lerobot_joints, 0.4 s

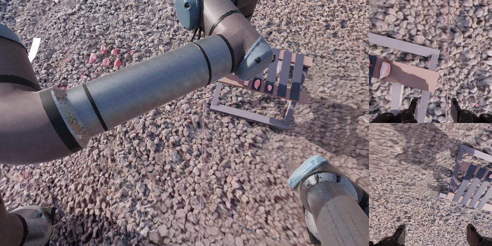R joints 44 -125 110 -94 -70 -42, 380 -539 418, 47 2 -88, -2 100 1, 87. L joints 29 -46 53 -97 -90 -56, 491 -149 167, 0 0 -100, 8 100 0, 51. Camera 66 -5 764, 34 -2 -94, -3 -100 1
{"right_j1.pos": 44.3, "right_j2.pos": -125.0, "right_j3.pos": 109.5, "right_j4.pos": -93.8, "right_j5.pos": -69.6, "right_j6.pos": -42.1, "right_grip.pos": 100, "left_j1.pos": 28.6, "left_j2.pos": -46.0, "left_j3.pos": 53.2, "left_j4.pos": -96.5, "left_j5.pos": -90.4, "left_j6.pos": -56.3, "left_grip.pos": 58}

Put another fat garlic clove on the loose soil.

{"right_j1.pos": 44.3, "right_j2.pos": -125.0, "right_j3.pos": 109.5, "right_j4.pos": -93.8, "right_j5.pos": -69.6, "right_j6.pos": -42.1, "right_grip.pos": 100, "left_j1.pos": 40.2, "left_j2.pos": -56.7, "left_j3.pos": 74.0, "left_j4.pos": -106.6, "left_j5.pos": -90.3, "left_j6.pos": -52.1, "left_grip.pos": 58}
